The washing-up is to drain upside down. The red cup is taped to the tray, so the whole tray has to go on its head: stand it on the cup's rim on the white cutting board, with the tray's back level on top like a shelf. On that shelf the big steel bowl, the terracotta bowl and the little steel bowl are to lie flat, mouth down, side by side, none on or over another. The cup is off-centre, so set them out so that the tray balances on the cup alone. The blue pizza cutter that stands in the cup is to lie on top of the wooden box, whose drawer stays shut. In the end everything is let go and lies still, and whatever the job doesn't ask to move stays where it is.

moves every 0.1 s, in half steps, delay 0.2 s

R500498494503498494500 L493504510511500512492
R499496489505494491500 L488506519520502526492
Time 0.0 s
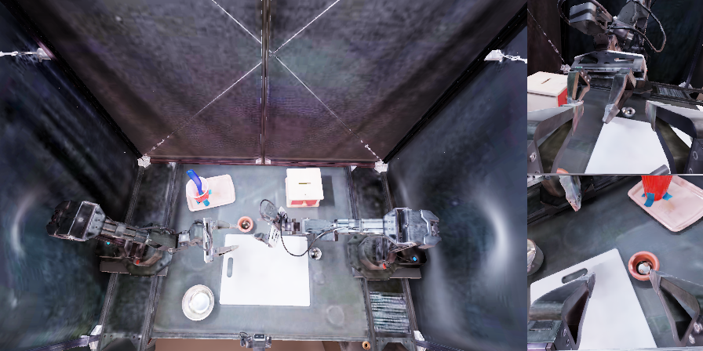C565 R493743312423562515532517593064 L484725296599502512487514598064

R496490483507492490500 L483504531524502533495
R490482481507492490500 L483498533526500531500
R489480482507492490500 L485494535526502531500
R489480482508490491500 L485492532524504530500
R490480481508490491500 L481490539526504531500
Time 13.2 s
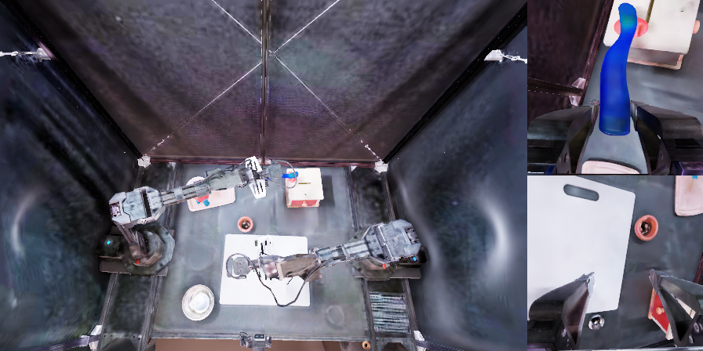C565 R498733284477591533484463591064 L513736358543581541467472590032

R497496497501500499500 L570488488500484476490
R498494496 L579488487498478469490
L565486491499484475490
R500500497503500497500 L567486488499486475490
R499498499 L574490489498480469490
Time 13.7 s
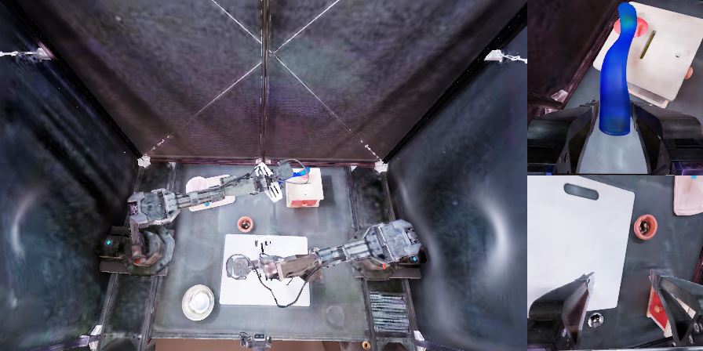C565 R498732284478591534483462591064 L527740356548576545447484583032

L559484491500486476490
R499504499 L560492487500486476490
R499504499503498497500 L562500488497482473490
R500504497 L553496489500486476490
R500504497 L536500490503496484490
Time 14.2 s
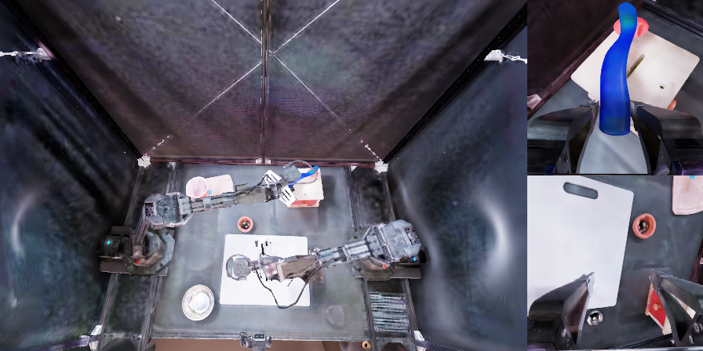C565 R499731284478591535483462591064 L538746356551570550432498573032

R500502497 L524500494505500488490
R500502500501500496500 L515502498504502493490
L510504498504502496490
R499504499 L507502498504502496490
R499506499 L507498498504502496490
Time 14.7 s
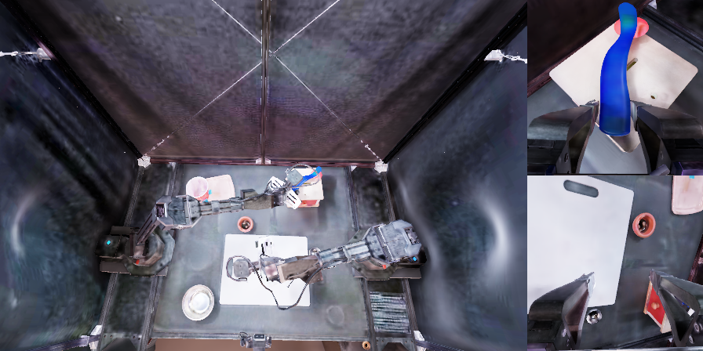C565 R499730284479591535482461590064 L542752355553567552429502570032

R497506497 L505494497504502496490
R499506499 L505492497504502496490
R500504497 L507494495504504498490
R500504497 L507496495
L507494495
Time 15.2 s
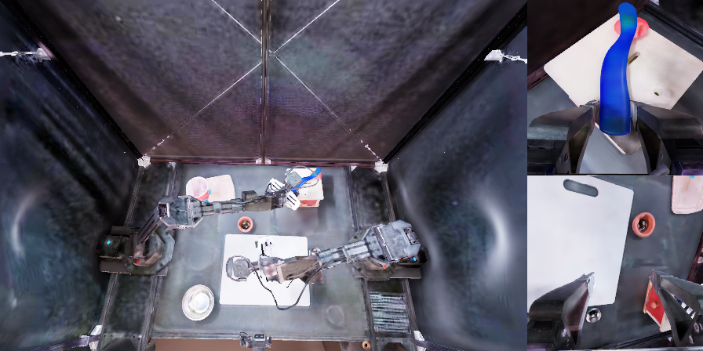C565 R499730283479591535482461590064 L543755356554566552428503570032

L505496494
L505494494
L505494494
L505494494
L505494494
L503496494
L503496494
L505494494
L505494494
L503496494
L504496493
L505496494
L504496496
L501498496
L503496494501500499515
L503496494501500499515
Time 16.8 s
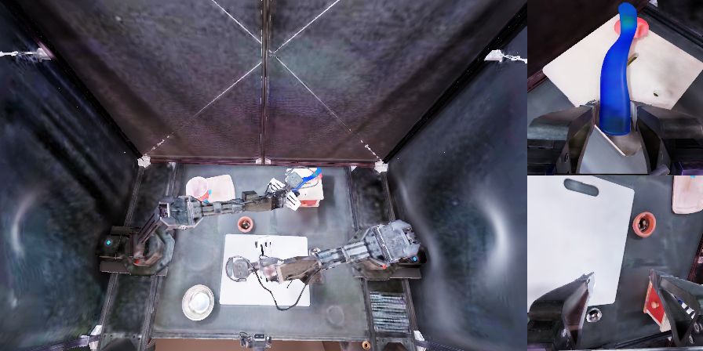C565 R499730283480591535482461590064 L543755356554566552429502570032

L501498496500500500513
L503496494
L503496494
L503498494
L501498496
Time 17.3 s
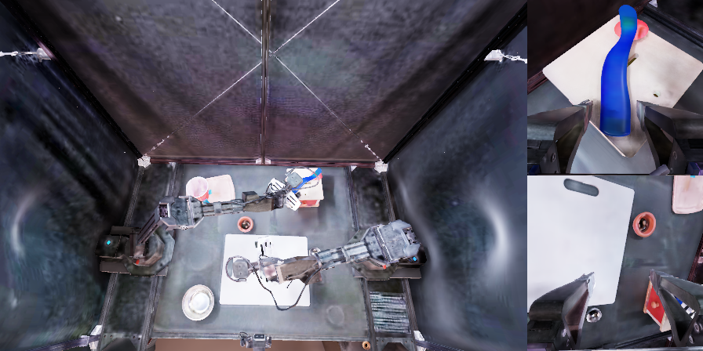C565 R499730283480591535482461590064 L543755356554565553429502570045

R499502499 L495472490
R498500496 L489448485
R497502495501498501500 L472430483497506503500
R498502493 L456410492496508504500
R500502494 L451412510497504503500
R501504496500498500500 L436430523493504507500
R501504496 L420446533492508515500
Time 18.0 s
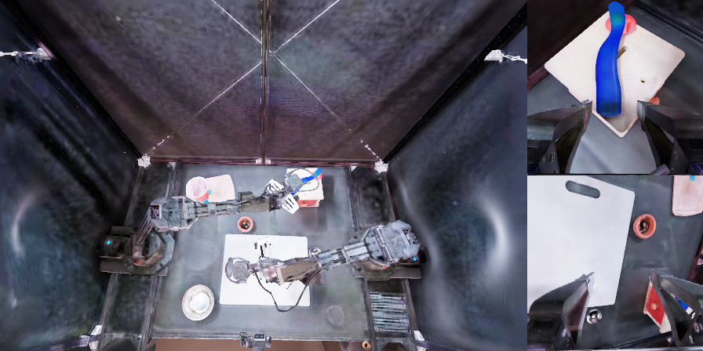C565 R498730282479591535481461590064 L539747349553570547434500575045

R500504494 L413452540491508516500
R501504496 L410458540489508515500
R503506494500498500500 L408466536489508515500
R500506494 L407470535489508515500
R501506496 L429476531492504509500
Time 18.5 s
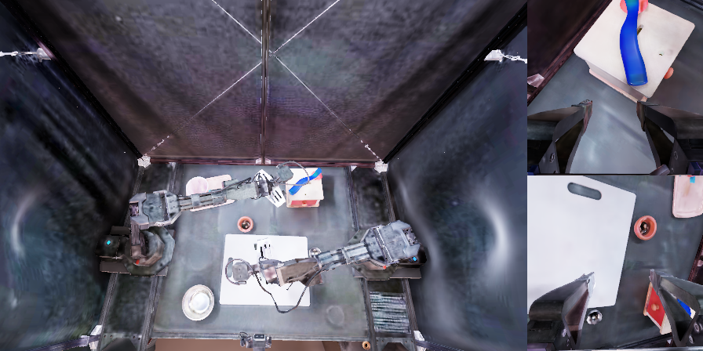C565 R498730281478591535480461590064 L522742351546581536443495582045

R503506497 L429478531492504509500
R503506497 L421480531492508512500
R503506497500498500500 L411480533492510515500
R503506497 L427480534495504509500
R503508497 L427484531492504509500
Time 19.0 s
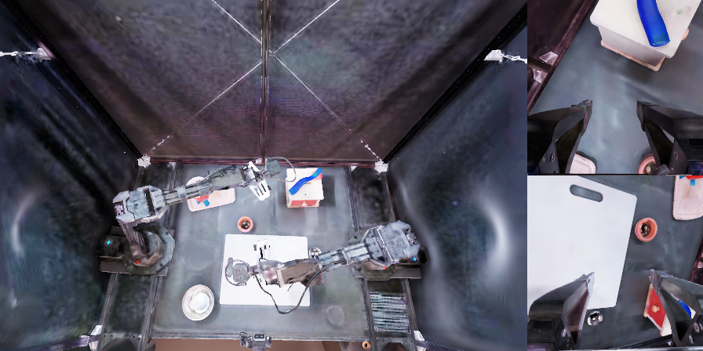C565 R498730281477591535480461590064 L507742354538589526453495588045

R503504497 L421486528491508510500
R501504496 L410486532491510513500
R503504497 L427486531495504509500
R501504499 L426488528493504507500
R501504499499500501500 L421490526491510510500
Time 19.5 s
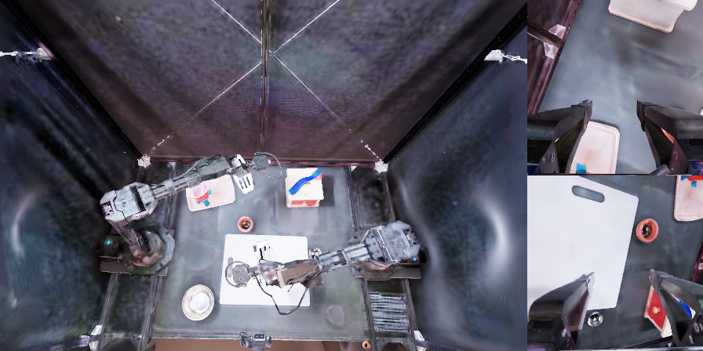C565 R498731280476591534479461590064 L491741358530594517461496592045

R500504497 L410490529489510512500
R500502497 L426490528492504509500
R501500496 L426492525492504509500
R501500496499498501500 L421494523491508510500
R500500494 L408494525489510512500
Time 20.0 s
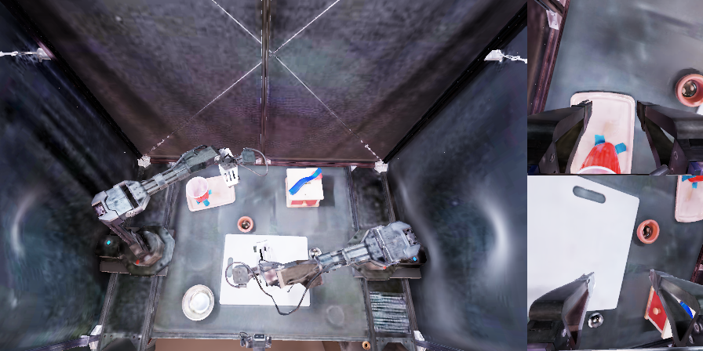C565 R497731280476591534479461590064 L477742359523597507472500596045

L425494524493504507500
L426496522493506507500
R500500497 L420498520491510510500
R501500496 L409498523489512512500
R501500496 L425498521492506509500
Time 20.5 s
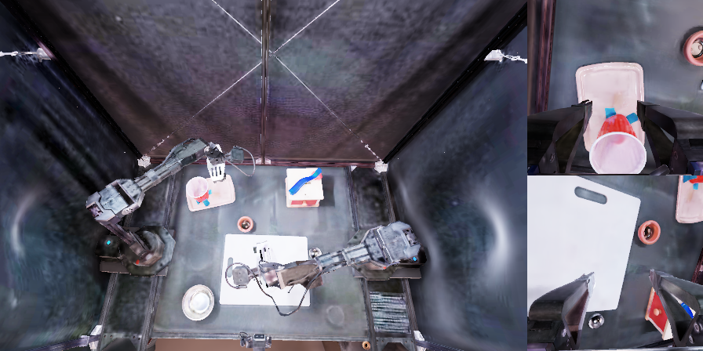C565 R497731279475591534478461590064 L461742362514599498483505599045

R501500496 L426500520492506509500
R500500497499498501500 L422504521489510512500
R500500497 L416508522488510511500
R500498497 L426508522489506509500
R500496497 L448522516490504508500
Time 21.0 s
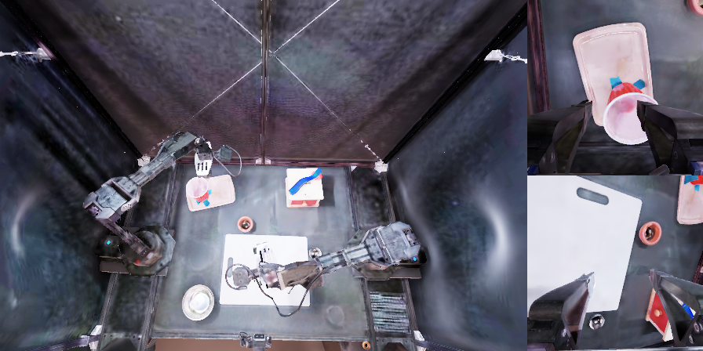C565 R497732278475591533478461589064 L446743364505599489494511599045

R500496497 L464530510493502507500
R500496497 L472534507495500506500
R499498499 L475530507
R497498497500498503500 L475526507496498502500
L474522509
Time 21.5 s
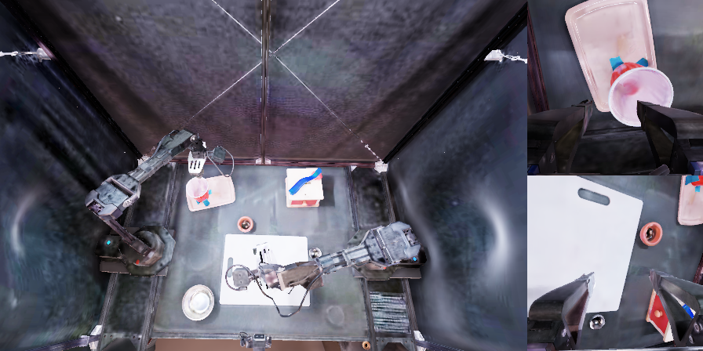C565 R497732278475591533477461589064 L440748365500599485499515599045

R500498497 L475522507496498502500
L478522507495498503500
L479520505496496504500
L482516505
L483510507
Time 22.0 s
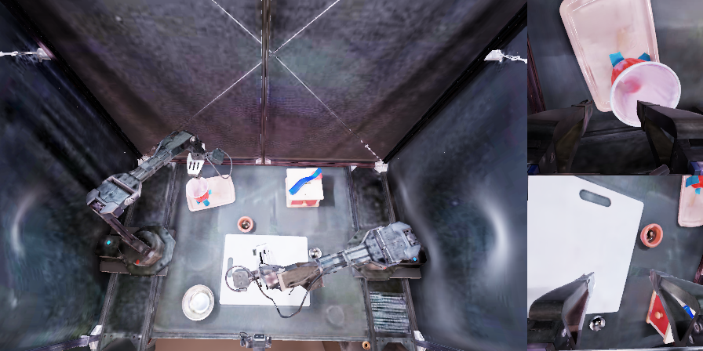C565 R497732277474591533477461589064 L437751365499598483501517598045

L485508505
L486506506
L485506505
L485506505
L488504505
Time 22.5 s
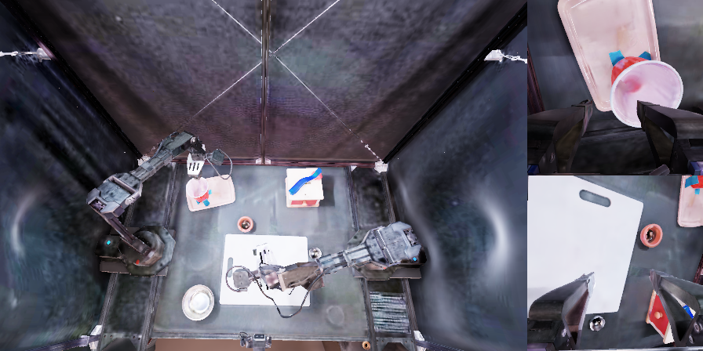C565 R497732277474591533477461589064 L437752365498598482500518598045

L495502503
hold
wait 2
L500518497499502499491
L500530494499502499491
L500534494500500500494
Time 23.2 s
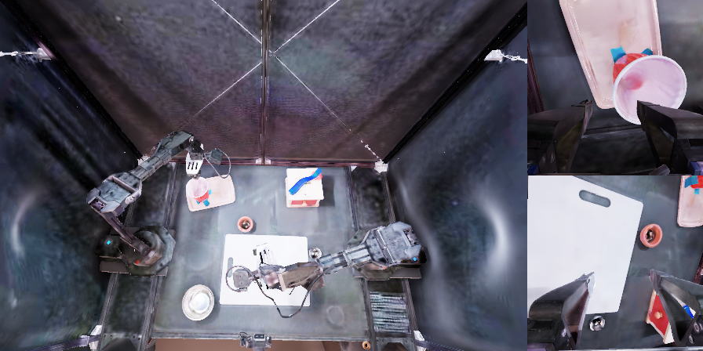C565 R497732277474591533477461589064 L435753366498598482498518598042

L501522496
L501518496
L503518494
L503518494
L504518496
